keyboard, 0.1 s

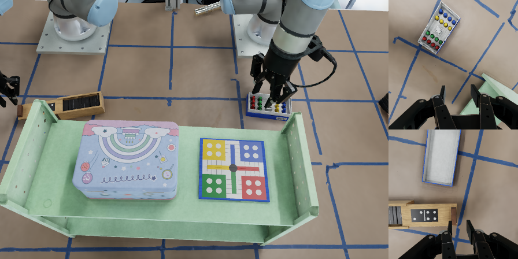R -514 718 484, 1 100 0, -97 0 -23, 30. L 207 608 444, -9 99 -11, 50 -5 -86, 51. Camera 807, 4 87 49, 100 -5 0

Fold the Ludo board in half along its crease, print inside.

L> a6 r21 s16 k2 e9 l2 x1
